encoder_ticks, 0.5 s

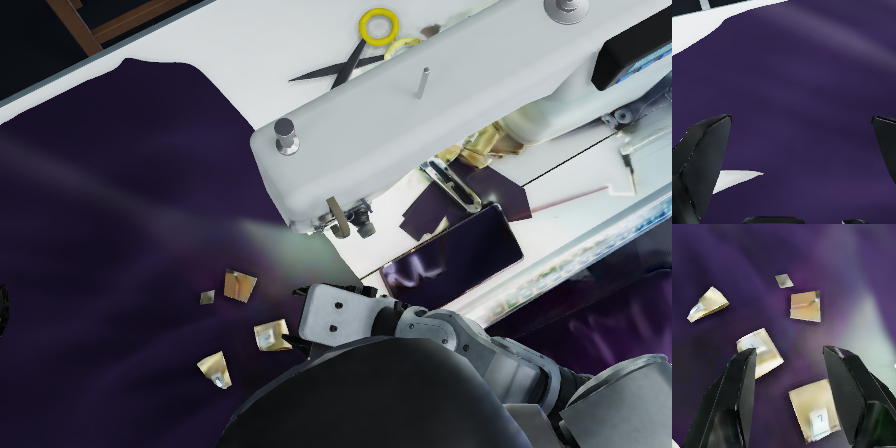R joints 3 -15 36 -43 -10 49 19, 186 8 65, 56 62 -56, 75 -67 1, 39. L joints -29 46 20 7 -10 51 -49, 347 294 107, 74 -28 -61, -33 -94 4, 82. Camera 108 4 723, 21 -11 -97, -47 -88 0
2081,1875,2459,1557,1937,2606,2270,39,1717,2576,2274,2130,1937,2628,1486,82

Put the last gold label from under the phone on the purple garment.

2089,1867,2454,1554,1940,2605,2273,40,1717,2576,2274,2130,1937,2628,1486,82
